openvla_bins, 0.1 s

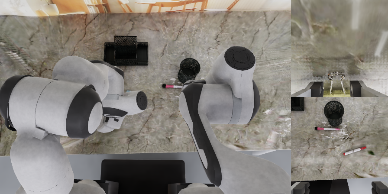R 213 1 862, 0 32 95, 100 1 0, 78. L -202 58 1153, -68 16 72, -13 94 -33, 32. Camera 1126, 0 -32 -95

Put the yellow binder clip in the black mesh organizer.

128 128 128 128 128 128 255 128 128 128 128 128 128 108
